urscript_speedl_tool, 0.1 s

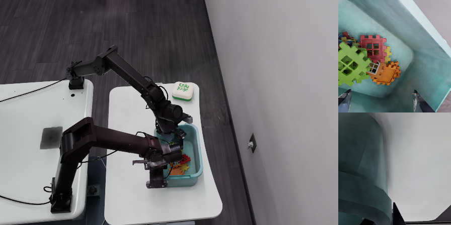R -50 1075 593, -2 92 39, -100 -1 -5, 14. L 29 1051 666, 36 89 -28, 56 -45 -69, 67. Camera 1184, 0 79 62, 100 0 0

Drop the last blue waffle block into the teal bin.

speedl(in_tool([0.000, 0.000, 0.000, 0.00, 0.00, 0.00]), a=5) # right
rq_move(226) # right
speedl(in_tool([0.101, -0.116, -0.120, 0.36, -0.01, -0.39]), a=5) # left
rq_move(59) # left
